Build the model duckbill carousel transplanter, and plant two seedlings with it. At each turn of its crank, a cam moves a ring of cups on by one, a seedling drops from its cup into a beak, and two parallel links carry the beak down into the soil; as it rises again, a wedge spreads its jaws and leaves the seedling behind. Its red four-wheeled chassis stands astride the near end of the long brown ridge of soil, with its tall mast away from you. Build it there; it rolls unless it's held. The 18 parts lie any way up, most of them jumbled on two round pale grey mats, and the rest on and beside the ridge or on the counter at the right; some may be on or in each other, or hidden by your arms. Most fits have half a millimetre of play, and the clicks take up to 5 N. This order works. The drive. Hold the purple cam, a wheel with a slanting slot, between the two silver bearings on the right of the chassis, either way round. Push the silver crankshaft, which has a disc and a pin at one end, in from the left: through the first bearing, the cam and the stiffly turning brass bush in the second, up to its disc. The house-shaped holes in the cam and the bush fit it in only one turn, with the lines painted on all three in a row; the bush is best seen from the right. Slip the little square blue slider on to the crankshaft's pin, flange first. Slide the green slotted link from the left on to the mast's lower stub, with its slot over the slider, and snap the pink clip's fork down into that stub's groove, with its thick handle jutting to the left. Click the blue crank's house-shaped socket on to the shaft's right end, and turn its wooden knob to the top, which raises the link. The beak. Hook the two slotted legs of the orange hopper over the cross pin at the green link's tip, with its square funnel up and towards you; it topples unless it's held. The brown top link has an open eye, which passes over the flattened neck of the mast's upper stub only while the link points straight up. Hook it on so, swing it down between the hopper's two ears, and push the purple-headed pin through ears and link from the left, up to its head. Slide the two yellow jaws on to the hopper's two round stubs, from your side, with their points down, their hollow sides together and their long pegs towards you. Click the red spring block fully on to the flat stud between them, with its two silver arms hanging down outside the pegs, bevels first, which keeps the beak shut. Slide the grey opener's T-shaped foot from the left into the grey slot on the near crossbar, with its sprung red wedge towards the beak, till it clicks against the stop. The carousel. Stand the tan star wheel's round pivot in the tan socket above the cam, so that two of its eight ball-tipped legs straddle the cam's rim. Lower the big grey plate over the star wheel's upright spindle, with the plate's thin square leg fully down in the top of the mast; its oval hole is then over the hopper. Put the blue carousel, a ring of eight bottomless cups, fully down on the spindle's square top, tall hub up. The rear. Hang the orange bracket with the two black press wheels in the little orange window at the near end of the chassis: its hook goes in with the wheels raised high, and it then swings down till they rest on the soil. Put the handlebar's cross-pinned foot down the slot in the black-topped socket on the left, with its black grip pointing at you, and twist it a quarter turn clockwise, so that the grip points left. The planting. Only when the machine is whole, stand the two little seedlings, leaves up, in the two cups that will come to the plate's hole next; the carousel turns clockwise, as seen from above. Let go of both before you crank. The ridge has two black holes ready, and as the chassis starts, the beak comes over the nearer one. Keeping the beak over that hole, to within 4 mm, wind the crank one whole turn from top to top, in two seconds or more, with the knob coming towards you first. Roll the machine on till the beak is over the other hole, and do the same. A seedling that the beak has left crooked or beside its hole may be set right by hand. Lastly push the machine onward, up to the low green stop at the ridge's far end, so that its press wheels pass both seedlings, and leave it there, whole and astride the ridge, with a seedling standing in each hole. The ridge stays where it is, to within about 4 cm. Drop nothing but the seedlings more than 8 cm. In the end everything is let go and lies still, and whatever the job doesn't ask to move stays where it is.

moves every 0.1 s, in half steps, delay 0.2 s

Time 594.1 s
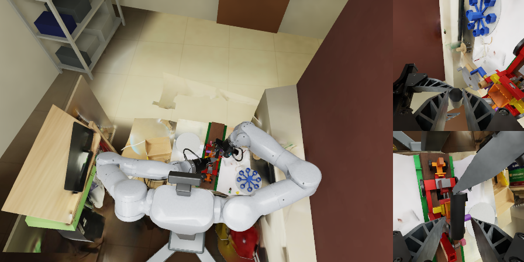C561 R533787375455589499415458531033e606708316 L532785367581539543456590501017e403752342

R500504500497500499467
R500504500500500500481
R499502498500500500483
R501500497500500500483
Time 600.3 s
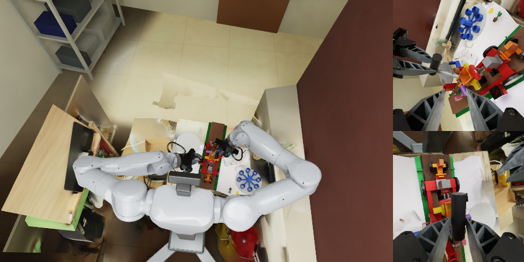C561 R533785374457590499414460531018e606707316 L511785368576556532458581459028e386740332

R490470502502498495490 L483502516489494500500
R487470501503498492490 L485500515492496501500
R485470500501496493490 L486500513492496501500
R487470499501496493490 L485500515491496500500
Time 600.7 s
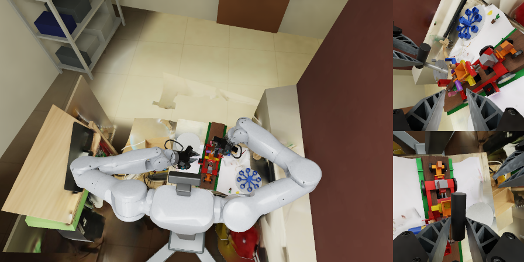C561 R531780375461592499412463530018e605704318 L508786370575559529459576450028e385738331

R487470501503498492490 L484500514491496500500
R487470501503498492490 L485500515492494501500
R487470499501496493490 L486500513492496501500
R489476500 L489500514494496501500
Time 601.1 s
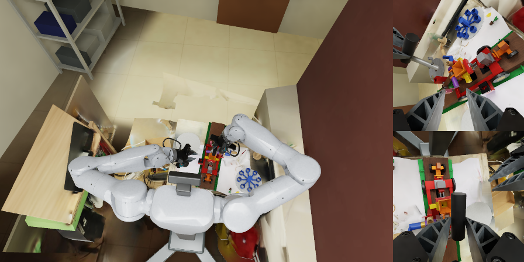C561 R529775375465594499410467529018e603701320 L506786371574561527460573444028e384737330

R483488501502496490490 L485500515491494500500
R477494502503496483490 L481502515485494500500
R469494499503494483490 L476502520486494502500
R468496497502494484490 L475500522486492502500
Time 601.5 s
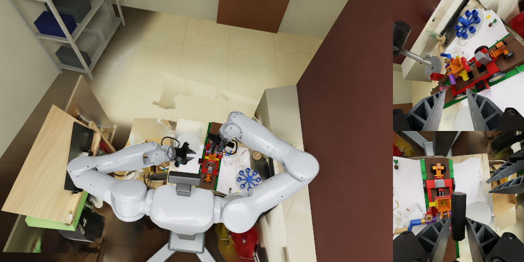C561 R526771375472596499408473527018e600697323 L503787372573564523462567437028e384736329

R479498496501496488490 L483500516491494500500
R484508498501496493490e478482519 L487498515494496501500
R489518500501496493490e480486518 L488500512492496501500
R491526500500496491490 L487498515491496500500
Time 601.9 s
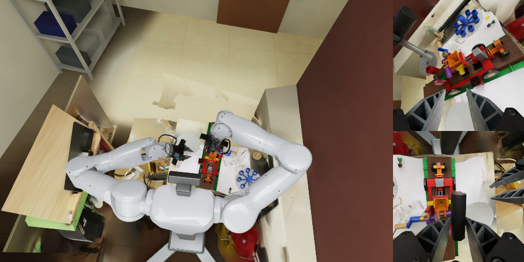C561 R521771375480598500405481524018e594693330 L499787374572567519463560429028e383734329

R488526499500498491490 L486500513491496500500
R488530497500498491490 L485500515492496501500
R486530498500498491490 L486500513492496501500
R488530497499498492490 L487498515491496500500
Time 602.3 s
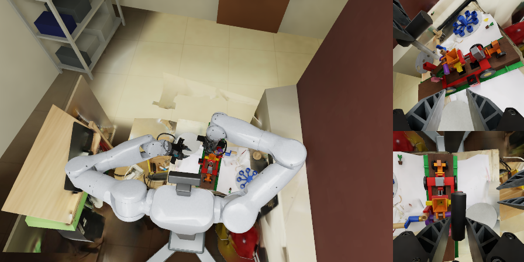C561 R519775375486599501403486522018e590692333 L497788375571568516465555424028e383734329

R490522498 L490498511494496501500
R492522497500498496490 L489498514496496500500
R493526499 L490498511493496499500
R494530496500498496490 L486500513492496501500
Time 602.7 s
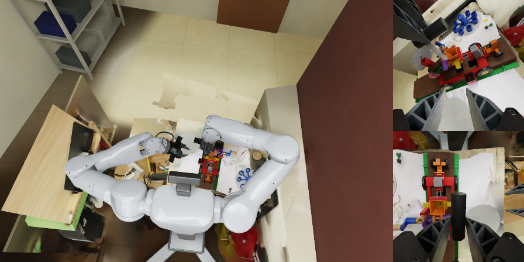C561 R517780375491600501403491521018e586692338 L495788376571569513466550420028e383733329

R494532496499498494490 L486500513492496501500
R492532497 L487500515491496500500
R492532497498498496490 L486500513491496500500
R494530496499500494490 L488498512491496500500
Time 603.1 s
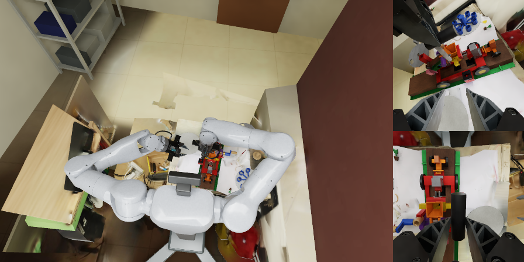C561 R515785375494600502402493519018e583693341 L492789378570570510468544416028e383733329

R494524496 L492498510494496501500
R495526498498498496490 L490498513494496501500
R496530500 L488498512491496500500
R495532498500498496490 L487498515489496500500
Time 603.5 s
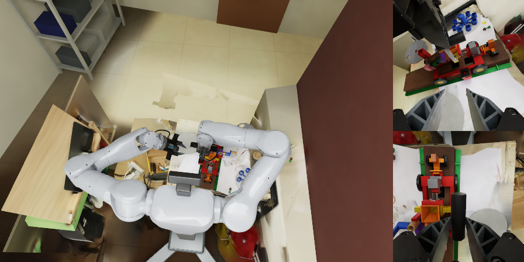C561 R514790375496600501402496519018e580695343 L490789379570571507469539413028e383733329

R497532497e480502513 L487498515489496500500
R496530495 L487498515491496500500
R499528498500500496490 L488500512491496500500
R497522499 L492498510491496500500
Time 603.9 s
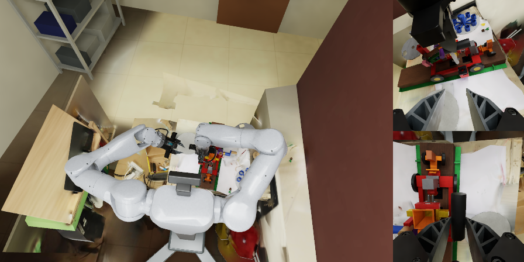C561 R513797375498600502402498518018e576697346 L487790380570572503472531409028e383733330

R497522497 L490498513491496500500
R499522498 L487498515489496500500
R501522497 L487500515489494500500
R501520497 L489498514491494500500
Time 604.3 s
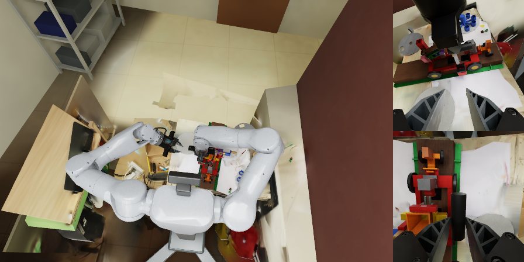C561 R512801375500600502402499518018e574698348 L485791381569572498474523406028e384733331

R501518497 L490498511491496500500
R501516497 L490498511491498500500
R500514500 L492498510494498501500
R500510500 L495498509
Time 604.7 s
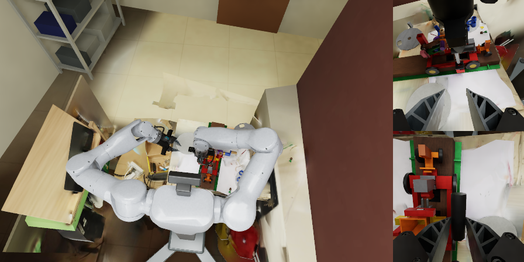C561 R512805375500600502402499518018e574700349 L482791383569572495476516404028e384733331

R501504497 L497498508496498500500
L494498507493496499500
L493498510495496498500
L493498508496498500500
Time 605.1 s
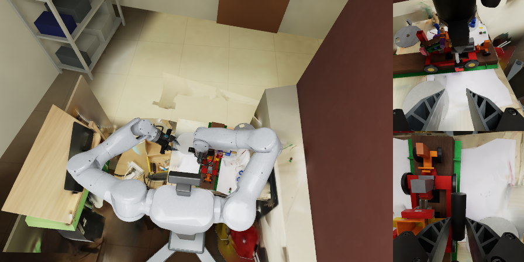C561 R512806375500600502402500518018e573701349 L481791383569572493477512403028e385733332

L493498508496498500500
L495496509496498500500
L497498508
L497498508497498499500
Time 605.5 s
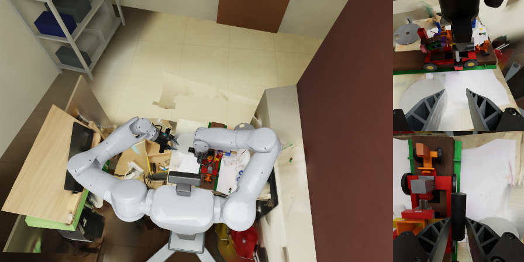C561 R512806375500600502402500518018e573701349 L479792384569572491479508403028e385734333

L496498506496498500500
L496498506496498500500
L497496508
L497498508496498500500
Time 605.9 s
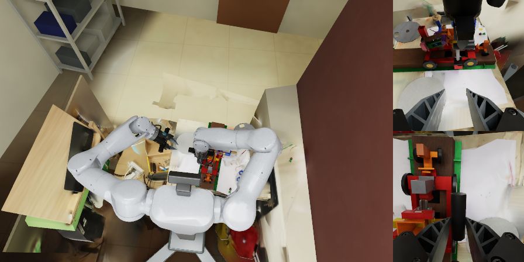C561 R512806375500600502402500518018e573701349 L478792385569571490480505402028e385734333

L496498506
L496498506496498500500
L496498506
L499498507497498499500
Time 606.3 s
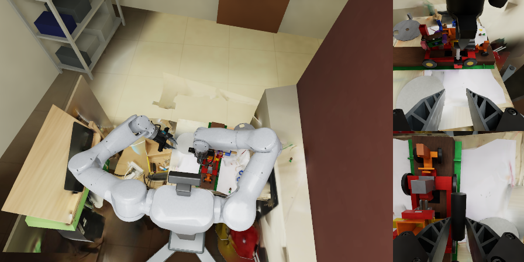C561 R512806375500600502402500518018e573701349 L477792385569571488481503402028e386734334

L500498504
L499498503
hold
hold
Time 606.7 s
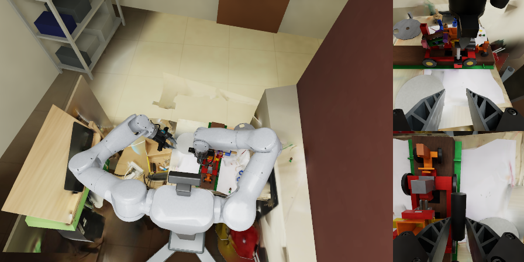C561 R512806375500600502402500518018e573701349 L477792386569571487482500402028e386734334

L501496502
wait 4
R500504500
R500506500
R500506500
R499506503
R499506503
R498506501
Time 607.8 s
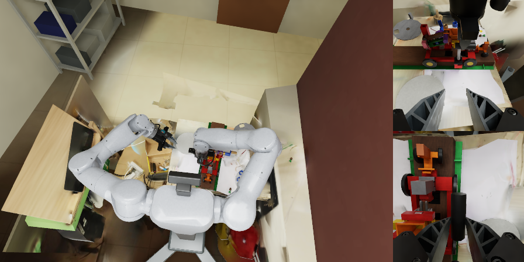C561 R512807374500600502402500518018e573701349 L477791386570571487482500402028e386734334

R498506501
R498506501
R500508500
R500508500
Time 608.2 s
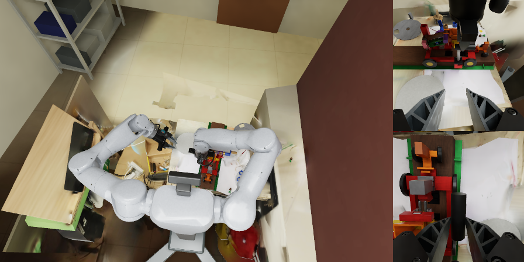C561 R512808375500600502402500518018e573702350 L477791386570571487482500402028e386734334

R500508500
R500508500
R500508500
R500508500
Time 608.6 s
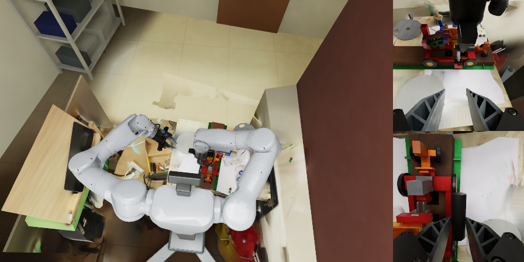C561 R512809375500600502402499518018e573703350 L477791386570571487482500402028e386734334

R500506500
R500506500
R500508500
R500508500
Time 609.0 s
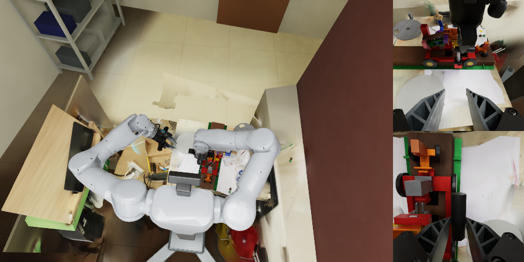C561 R512810375500600502402499518018e573703350 L477791386570571487482500402028e386734334

R500508500
R500508500
R500508500
R500508500
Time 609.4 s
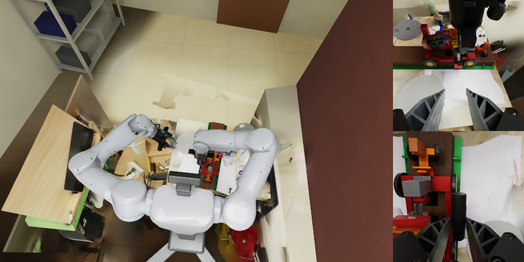C561 R512811375500600502402499518018e572704350 L477791386570571487482500402028e386734334

R500508500
R500508500
R500506500
R500506500
